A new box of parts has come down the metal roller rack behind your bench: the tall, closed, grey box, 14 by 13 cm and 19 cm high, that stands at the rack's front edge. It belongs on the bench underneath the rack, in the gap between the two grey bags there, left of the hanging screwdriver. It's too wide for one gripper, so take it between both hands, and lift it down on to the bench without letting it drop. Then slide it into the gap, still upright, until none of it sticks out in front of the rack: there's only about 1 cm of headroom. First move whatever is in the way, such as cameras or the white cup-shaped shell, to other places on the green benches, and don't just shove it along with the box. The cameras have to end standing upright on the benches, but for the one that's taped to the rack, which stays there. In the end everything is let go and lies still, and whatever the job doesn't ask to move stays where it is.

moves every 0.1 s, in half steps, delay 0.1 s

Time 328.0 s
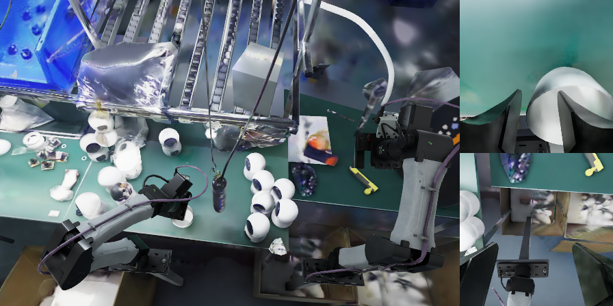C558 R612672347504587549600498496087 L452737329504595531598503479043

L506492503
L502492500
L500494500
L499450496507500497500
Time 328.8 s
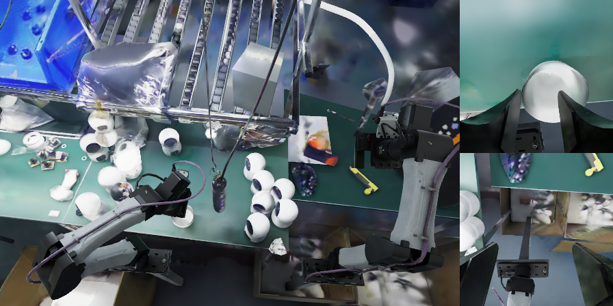C558 R612672347504587549600498496087 L455722331512589543598497479043

L458460555529494506500
L462480553523496507500
L470488572530498504540
L474494583536502503540
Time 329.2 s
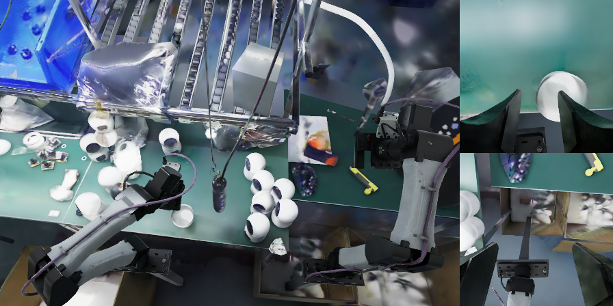C558 R612672347504587549600498496087 L451717336510585552599499483051

L476494585536502501528
L480486596542502500505
L485480605547504497500
L488480597543504496500
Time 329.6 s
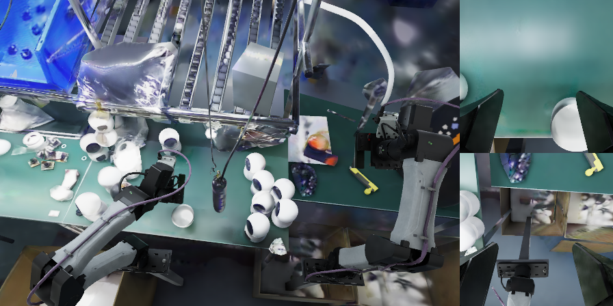C558 R612672347504587549600498496087 L445719348508575565599502486087

L488482601545506494500
L493482608547506495500
L494488600543506494500
L496488602545508494500
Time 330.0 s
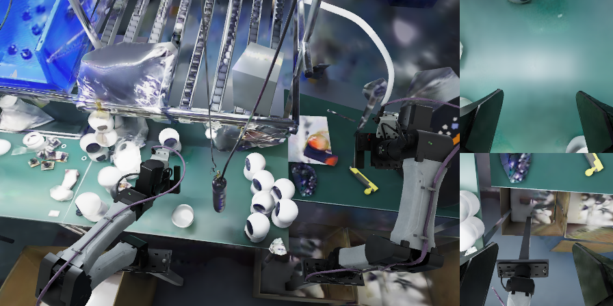C558 R612672347504587549600498496087 L441720359506564576599502489087

L495484606549508493500
L496482602549508495500
L495480606551508495500
L495472606553508493500
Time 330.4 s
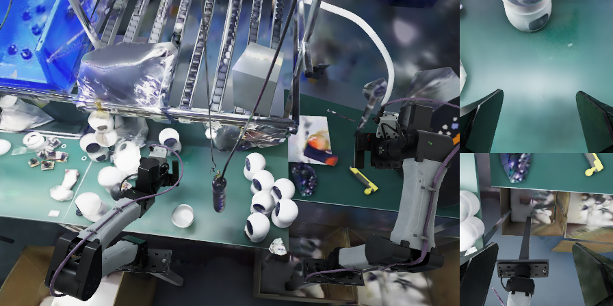C558 R612672347504587549600498496087 L439725372507551586600502491087

L494470602553506493500
L499462577545508494500
L500456569543508496500
L499454563541508498500
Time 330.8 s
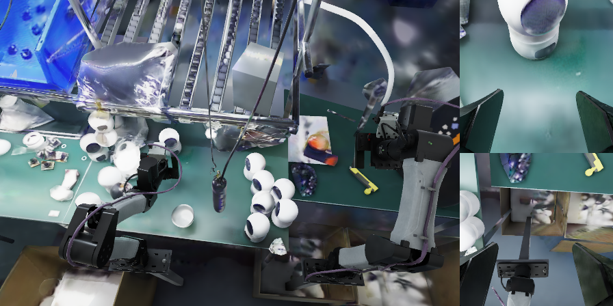C558 R612672347504587549600498496087 L437727381508540591600500491087

L496470556535506499500
L495476548528506500500
L496474540526506500500
L497472536526504502500
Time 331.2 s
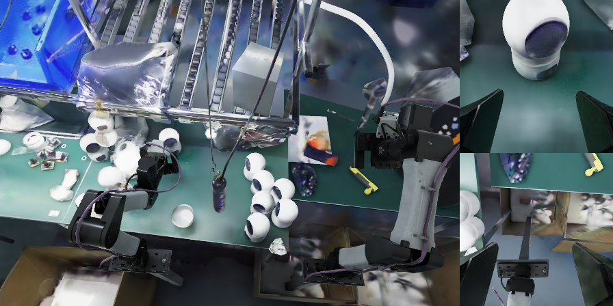C558 R612672347504587549600498496087 L436726387509530595600499491087

L497476534524504501500
L495478534522504501500
L493480533520504501500
L494478529518504503500
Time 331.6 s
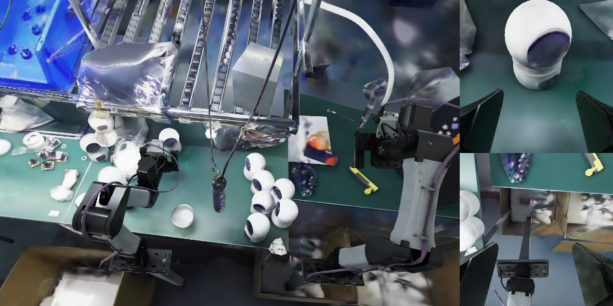C558 R612672347504587549600498496087 L436727390509524597600499491087

L499476524516504502500
L501472522516506502500
L501474520514506504500
L499478518512504504500
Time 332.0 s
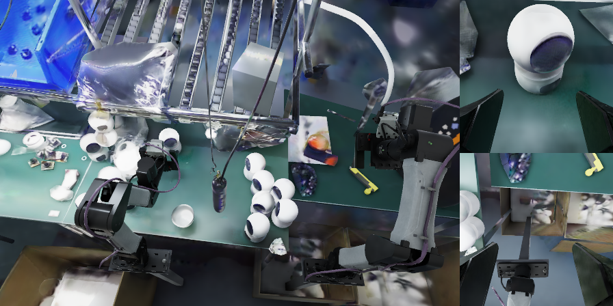C558 R612672347504587549600498496087 L435726392509521597600499491087

L499482518512504504500
L500482516510504503500
L500484512508502501500
L501488508
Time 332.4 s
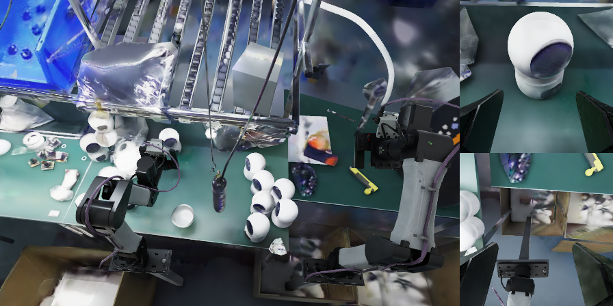C558 R612672347504587549600498496087 L435724393510518598599500490087

L502496502
L500502500
L500504500
L500504498
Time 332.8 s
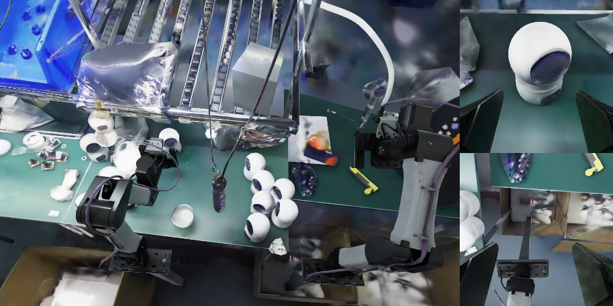C558 R612672347504587549600498496087 L435723394510516598599500489087

L500504498
L500504498
L500504498
L500504498
L500504498
L500504498
L502502514
L502500531
L505504551
L505512553
L504520543494500501500
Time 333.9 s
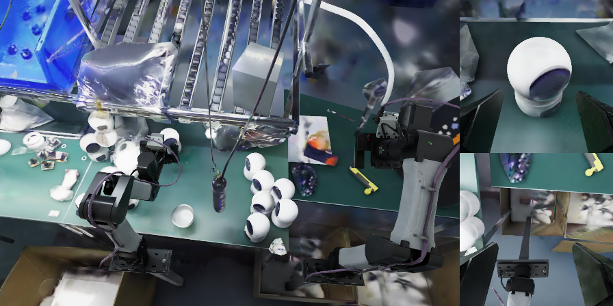C558 R612672347504587549600498496087 L436722400510514599599500489087

L503522535492500501500
L502520529494500501500
L500518526494500501500
L501518520494500501500
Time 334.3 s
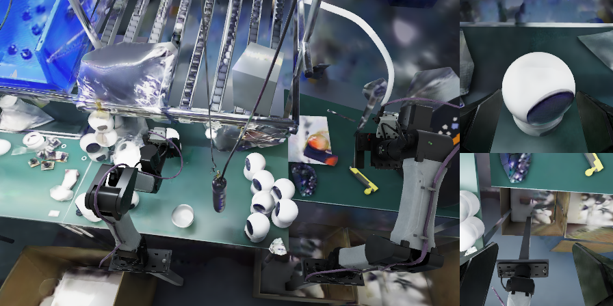C558 R612672347504587549600498496087 L437723407510514598599500489087

L500516512494500501500
L499516510
L499516510494500501500
L500518514494500501500
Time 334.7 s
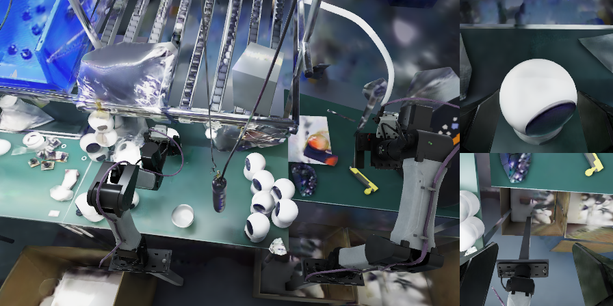C558 R612672347504587549600498496087 L437723409510514598599500489087

L500518516
L499518510
L497516504494500501500
L498514500494500501500
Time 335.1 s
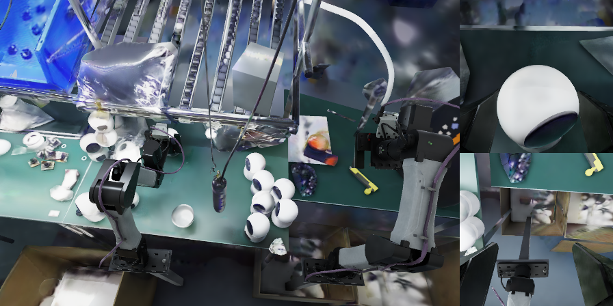C558 R612672347504587549600498496087 L438724412510514598599500489087

L498514500
L498512500
L498512500
L498512500
